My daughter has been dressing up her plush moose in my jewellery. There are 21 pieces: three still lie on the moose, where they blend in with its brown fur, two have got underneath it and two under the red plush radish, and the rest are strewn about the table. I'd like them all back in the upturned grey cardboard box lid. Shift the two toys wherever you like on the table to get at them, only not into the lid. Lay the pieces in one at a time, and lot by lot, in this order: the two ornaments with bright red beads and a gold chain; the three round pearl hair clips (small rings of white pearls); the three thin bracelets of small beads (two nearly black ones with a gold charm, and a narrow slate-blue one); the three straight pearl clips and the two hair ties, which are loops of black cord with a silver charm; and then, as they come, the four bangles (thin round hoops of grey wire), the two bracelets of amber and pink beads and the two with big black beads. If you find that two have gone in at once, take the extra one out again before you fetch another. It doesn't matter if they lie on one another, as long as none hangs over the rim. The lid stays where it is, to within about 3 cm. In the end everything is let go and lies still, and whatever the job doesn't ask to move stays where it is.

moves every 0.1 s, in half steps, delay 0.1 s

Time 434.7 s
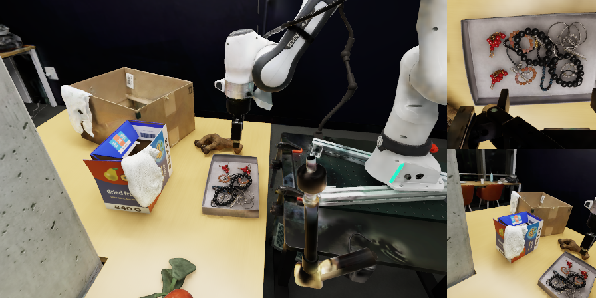C535 R511621436500600500487500401089e600480424

hold
hold
hold
hold
hold
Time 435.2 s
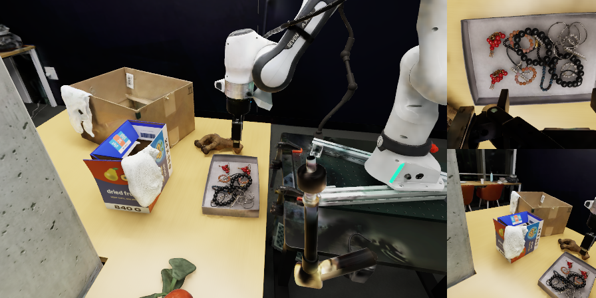C535 R511621436500600500487500401089e600480424

hold
hold
hold
hold
hold
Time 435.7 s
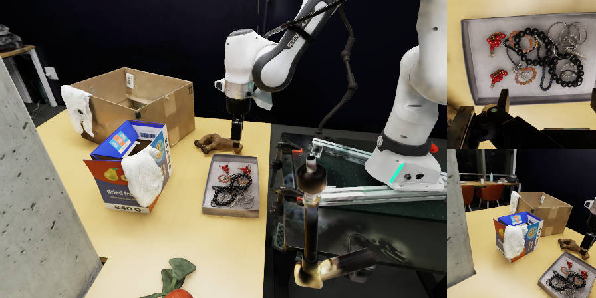C535 R511621436500600500487500401089e600480424

hold
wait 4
R504500498
R504502498
R504502498
R504502498
done
